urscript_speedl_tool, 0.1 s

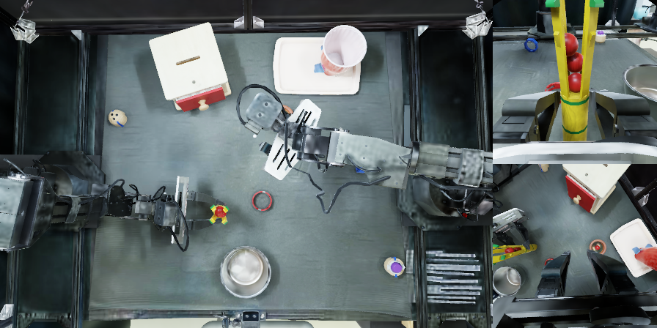R 35 675 109, -45 86 23, 52 4 86, 33. L -72 774 -54, 98 16 -9, -9 0 -100, 29. Camera 849, -1 100 8, 100 1 0

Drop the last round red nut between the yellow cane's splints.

speedl(in_tool([-0.042, 0.086, 0.097, -0.19, -0.09, 0.26]), a=5) # right
rq_move(116) # right
speedl(in_tool([0.000, 0.005, 0.001, 0.00, 0.00, 0.00]), a=5) # left
rq_move(255) # left
